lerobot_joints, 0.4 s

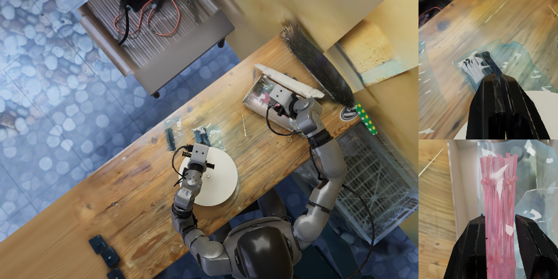R joints -88 -59 69 36 51 58 48, 383 -214 78, 31 24 -92, 60 -80 -1, 25. L joints -40 28 -1 -29 -52 91 14, 333 71 59, 66 -42 -63, -53 -85 0, 3. Camera 291 63 1175, 5 -2 -100, -30 -95 0
{"right_j1.pos": -88.2, "right_j2.pos": -58.9, "right_j3.pos": 69.5, "right_j4.pos": 35.9, "right_j5.pos": 50.9, "right_j6.pos": 58.0, "right_j7.pos": 47.9, "right_grip.pos": 32, "left_j1.pos": -40.3, "left_j2.pos": 28.2, "left_j3.pos": -1.3, "left_j4.pos": -28.8, "left_j5.pos": -52.3, "left_j6.pos": 91.2, "left_j7.pos": 13.5, "left_grip.pos": 4}

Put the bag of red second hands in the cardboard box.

{"right_j1.pos": -82.3, "right_j2.pos": -57.3, "right_j3.pos": 68.1, "right_j4.pos": 38.5, "right_j5.pos": 51.3, "right_j6.pos": 52.8, "right_j7.pos": 44.5, "right_grip.pos": 24, "left_j1.pos": -40.3, "left_j2.pos": 28.2, "left_j3.pos": -1.3, "left_j4.pos": -28.8, "left_j5.pos": -52.3, "left_j6.pos": 91.2, "left_j7.pos": 13.5, "left_grip.pos": 2}
